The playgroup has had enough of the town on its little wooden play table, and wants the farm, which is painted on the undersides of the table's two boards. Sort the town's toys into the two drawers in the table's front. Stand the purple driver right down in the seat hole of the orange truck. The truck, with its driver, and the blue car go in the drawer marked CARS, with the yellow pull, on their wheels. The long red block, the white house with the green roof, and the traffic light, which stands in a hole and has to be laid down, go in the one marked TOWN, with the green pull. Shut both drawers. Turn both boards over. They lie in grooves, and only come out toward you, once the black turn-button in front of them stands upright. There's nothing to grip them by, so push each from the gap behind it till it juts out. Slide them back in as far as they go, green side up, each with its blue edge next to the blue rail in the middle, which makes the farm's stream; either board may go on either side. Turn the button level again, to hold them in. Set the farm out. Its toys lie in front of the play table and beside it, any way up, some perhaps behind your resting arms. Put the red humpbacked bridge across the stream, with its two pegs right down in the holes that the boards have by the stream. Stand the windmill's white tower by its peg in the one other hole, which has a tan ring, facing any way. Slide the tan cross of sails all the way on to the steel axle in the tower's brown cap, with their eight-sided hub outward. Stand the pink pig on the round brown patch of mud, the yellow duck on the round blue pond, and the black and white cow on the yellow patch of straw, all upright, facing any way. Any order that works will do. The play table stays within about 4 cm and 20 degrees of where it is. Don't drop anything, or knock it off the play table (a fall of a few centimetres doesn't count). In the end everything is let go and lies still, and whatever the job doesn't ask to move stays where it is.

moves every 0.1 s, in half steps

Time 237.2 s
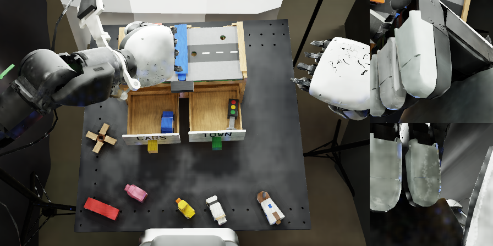C569 R549659320469594487584521450028 L467663341470590532589515542034

R512498499
R503500498
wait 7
L500506500
L500512500
L500526500
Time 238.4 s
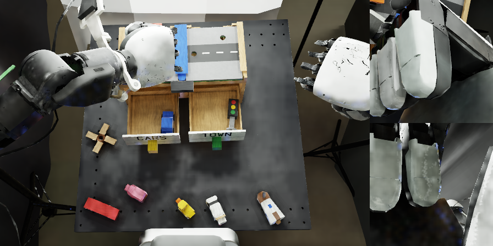C569 R550659320469594488584521450028 L467664341470590533589515542034

L500540500
L500546500
L500544500
L500534500
L500524500
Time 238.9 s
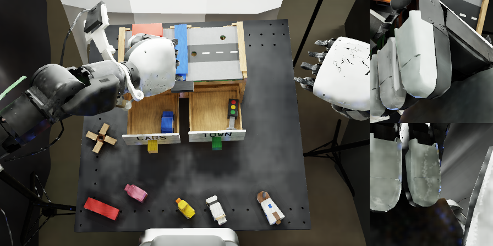C569 R550659320469594488584521450028 L467673341470590532589515543035

L500512500500498500463
L502504499500500500463
L503500500501500502477
L502502499500500500477
L503500500502502499477
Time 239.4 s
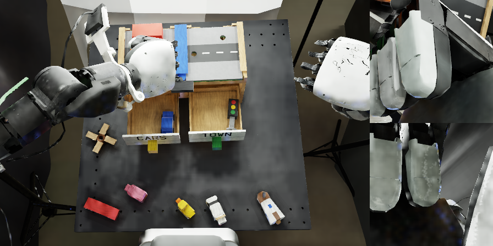C569 R550659320469594488584521450028 L466674341469589532589515543027

hold
hold
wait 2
L503488498
L506476498
L527462492500508500490
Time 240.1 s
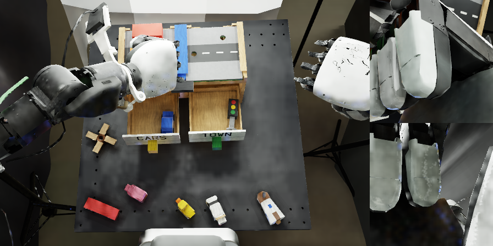C569 R550659320469594488584521450028 L468672341470590532589515542027

L546456485501516502490
L579462472498526501490
L608468463498532501490
L621486458499536498490
L626502457500536500490
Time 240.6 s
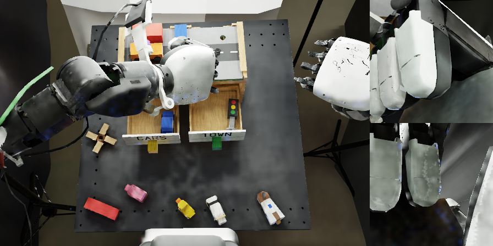C569 R550659320469594488584521450028 L487665334477589538596515522027

L602534462500528500490
L584560468500522500490
L550584480499512498490
L526596491
L506584498
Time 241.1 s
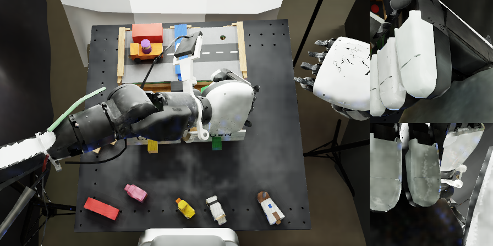C569 R550659320469594488584521450028 L502682329483589541598515509027

L501568502
L501540502
L501524502
L501508502500500500517
L501502502500498500517
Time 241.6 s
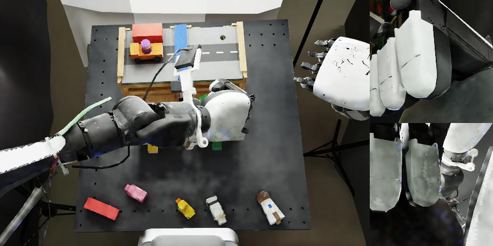C569 R550659320469594488584521450028 L501689329482589541598515510028

L501500502500498500514
L501500502502500499509
L501500502500500500507
L501500502500500500506
L500500500500500500505
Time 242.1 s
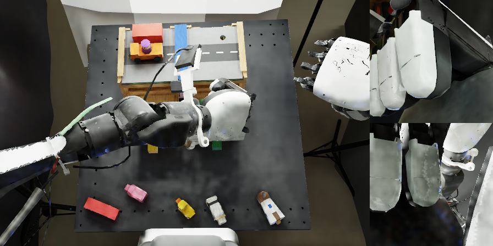C569 R550659320469594488584521450028 L502689329482589541598515510034

L498500501500500500505
hold
hold
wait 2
L500486500
L500472500
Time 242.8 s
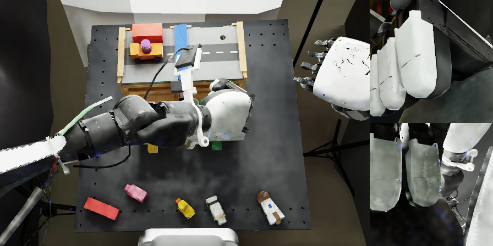C569 R550659320469594488584521450028 L502688329482590541598516510034

L498444504505496496509
L492426509508492491509
L482406519517484479521
L472398526523478470519
L459396539531474458527
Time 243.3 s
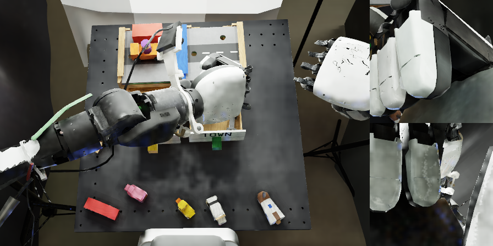C569 R550659320469594488584521450028 L499668333491587549597497523049

L450400546534472449522
L445416550531480451520
L444434548527486457514
L450458543521502471510
L452472542515510483507
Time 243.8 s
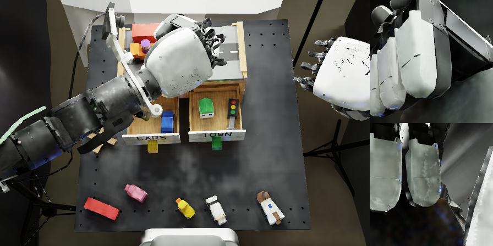C569 R550659320469594488584521450028 L490652343516574565587458527067

L454482542510516497506
L459486539506518501505
L460488540500520510500
L466488538494520515500
L463498544489518521500
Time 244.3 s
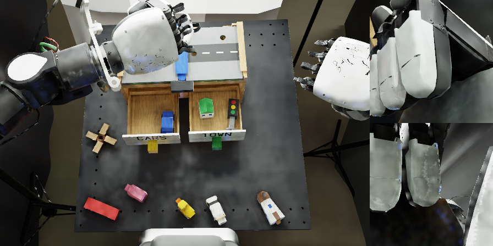C569 R550659320469594488584521450028 L481652350522579558592464513068

L469510542483518523500
L473526541479516526500
L478536540476514528500
L482542536475514527500
L487540533475512524500
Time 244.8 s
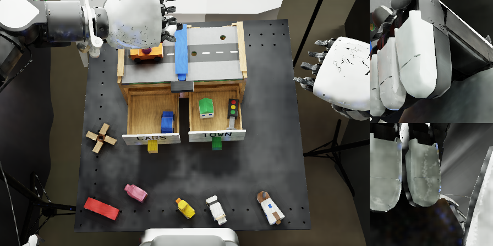C569 R550659320469594488584521450028 L473660358509593537599488507068

L492536526479510519500
L497528522485508517500
L499518516489506511500
L503512510492504506500
L504504505
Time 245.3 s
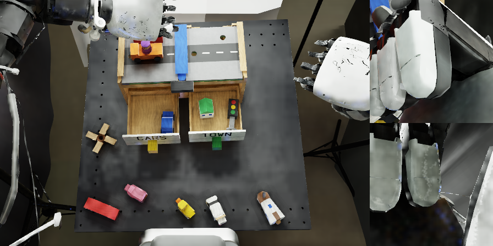C569 R550659320469594488584521450028 L471666362500596526600499503068

hold
hold
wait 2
L502508499
L502516499
L502528499
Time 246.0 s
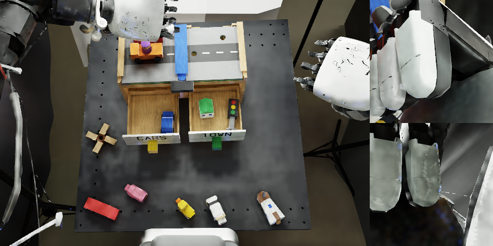C569 R550659320469594488584521450028 L471667362501597526600499502068

L500540500
L500536500500502503500
L500528500
L503512500500500500460
L503504500499500498460
